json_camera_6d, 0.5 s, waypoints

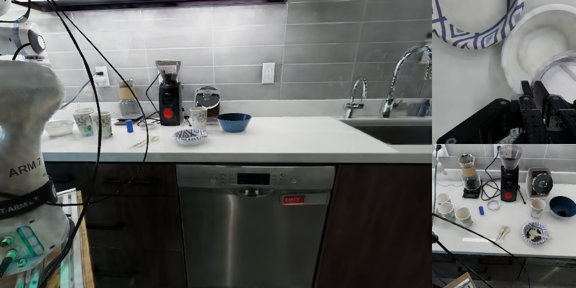R -772 -172 979, 2 93 36, -9 -36 93, 11. Camera 301, -2 -94 -34
{"arm": {"position": [-0.772, -0.172, 0.979], "rotation": [-0.996, 0.047, -0.075, -0.087, -0.361, 0.928], "gripper": 0.011}}

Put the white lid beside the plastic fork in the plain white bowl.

{"arm": {"position": [-0.785, -0.162, 0.996], "rotation": [-0.997, 0.040, -0.059, -0.069, -0.344, 0.937], "gripper": 0.000}}
